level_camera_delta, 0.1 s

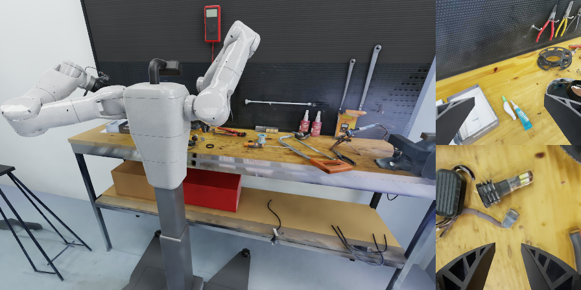R -62 378 1049, -6 100 3, 43 0 90, 30. L -541 212 1107, 53 57 63, 77 -1 -64, 90. Camera 443, 0 41 91, 100 0 0

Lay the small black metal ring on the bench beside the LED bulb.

R500500500500500500503
